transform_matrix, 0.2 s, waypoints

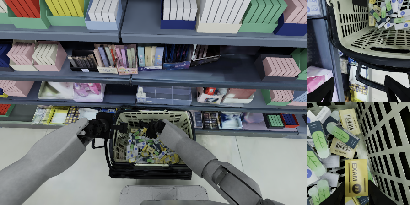R 502 93 293, 22 39 -90, 95 -27 12, 29. L 433 267 579, 43 -9 -90, -90 7 -44, 67. Base. Camera 160 61 1260, 50 0 -87, 0 -100 0
right matrix: 0.200 0.955 0.221 0.502 0.880 -0.274 0.387 0.093 0.430 0.117 -0.895 0.293; gripper: 0.029
left matrix: -0.102 -0.896 0.433 0.433 -0.994 0.070 -0.089 0.267 0.050 -0.439 -0.897 0.579; gripper: 0.067
base: 0.000 0.000 0.000

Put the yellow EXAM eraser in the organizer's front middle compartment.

right matrix: 0.105 0.969 0.225 0.494 0.919 -0.181 0.351 0.089 0.381 0.170 -0.909 0.314; gripper: 0.019
left matrix: -0.101 -0.896 0.433 0.434 -0.994 0.069 -0.089 0.267 0.050 -0.439 -0.897 0.579
